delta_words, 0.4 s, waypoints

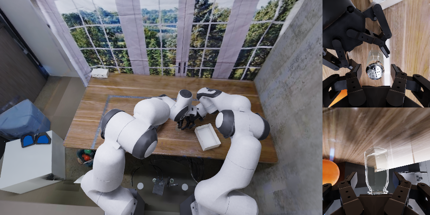R 145 1099 584, -79 47 -39, 43 -3 -90, 65. L 137 1056 573, -1 100 -1, -12 -1 -99, 54. Camera 1156, 1 83 55, 100 -1 0

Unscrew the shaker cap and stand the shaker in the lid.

R left 3 up 1 near 7 tipaway 1 ccw 1 open 1 L up 2 away 2 tipaway 0
